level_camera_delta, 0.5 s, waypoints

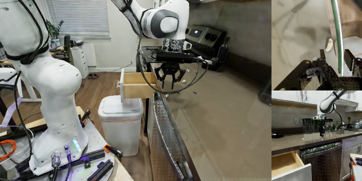R 155 292 565, 0 100 -2, -98 0 20, 40. Camera 350, 0 49 87, 100 0 0

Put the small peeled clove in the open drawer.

R502548496502506499500
